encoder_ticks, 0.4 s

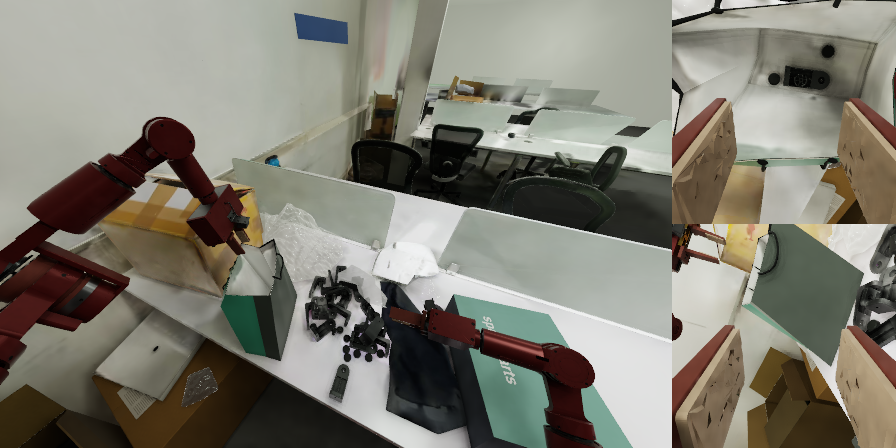R joints 125 -83 -80 -101 75 83 7, 480 -147 240, 41 88 -22, 30 -36 -89, 34. L joints -18 81 -30 -54 -83 104 41, 631 247 305, 1 -25 -97, -100 -6 0, 38. Base. Camera 226 -1 702, 78 0 -62, 1 -100 2
3468,1105,1135,904,2907,2991,2131,34,1838,2970,1708,1429,1105,3236,2517,38,0,0,2048

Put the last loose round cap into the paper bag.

done
